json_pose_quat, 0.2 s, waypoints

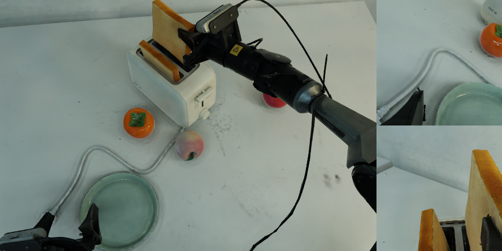R 508 3 261, 73 65 -21, 64 -76 -9, 13. L 168 273 126, 90 -12 -41, 0 -95 30, 100. Camera 24 47 767, 45 -5 -89, -10 -99 0
{"right": {"position": [0.508, 0.003, 0.261], "rotation": [0.250, -0.740, -0.240, -0.577], "gripper": 0.013}, "left": {"position": [0.168, 0.273, 0.126], "rotation": [0.127, 0.835, 0.082, 0.529], "gripper": 0.100}}

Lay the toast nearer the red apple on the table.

{"right": {"position": [0.510, -0.001, 0.270], "rotation": [0.240, -0.738, -0.237, -0.584], "gripper": 0.000}, "left": {"position": [0.168, 0.273, 0.127]}}
